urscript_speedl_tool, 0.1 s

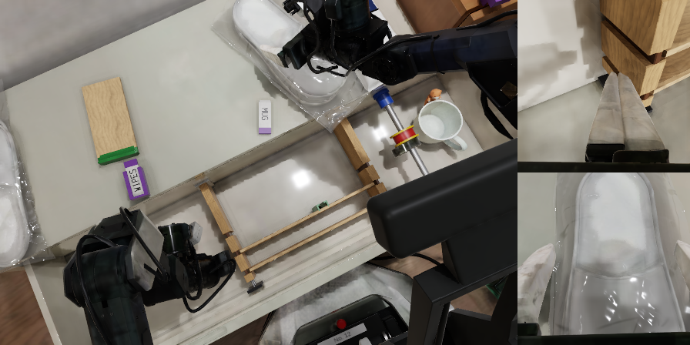R 51 690 394, -56 63 54, 71 3 71, 98. L -62 892 -41, 51 86 6, 78 -50 38, 0. Camera 762, 0 98 19, 100 0 0

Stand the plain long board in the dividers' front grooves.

speedl(in_tool([0.005, 0.016, 0.024, 0.12, -0.02, -0.16]), a=5) # right
rq_move(0) # right
speedl(in_tool([0.003, 0.002, -0.002, 0.05, 0.04, 0.03]), a=5) # left
rq_move(255) # left
